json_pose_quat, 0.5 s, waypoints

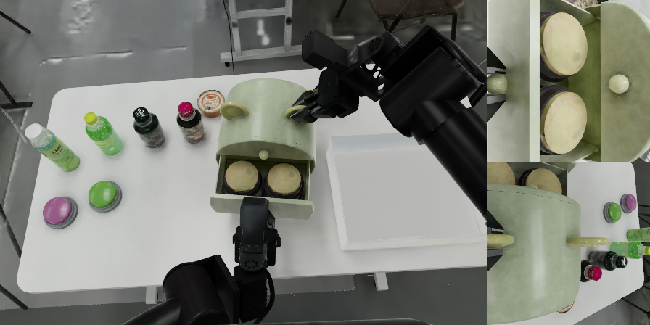R 567 -76 261, 7 64 -77, 99 -11 1, 14. L 390 11 133, 77 -8 -64, -10 -99 0, 20. Camera 150 -1 909, 43 5 -90, 0 -100 -6
{"right": {"position": [0.567, -0.076, 0.261], "rotation": [0.225, -0.699, -0.629, -0.256], "gripper": 0.014}, "left": {"position": [0.390, 0.011, 0.133], "rotation": [0.021, 0.904, -0.046, 0.425], "gripper": 0.020}}

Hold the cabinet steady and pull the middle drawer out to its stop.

{"right": {"rotation": [0.225, -0.700, -0.628, -0.256], "gripper": 0.000}, "left": {"position": [0.373, 0.012, 0.133], "gripper": 0.040}}
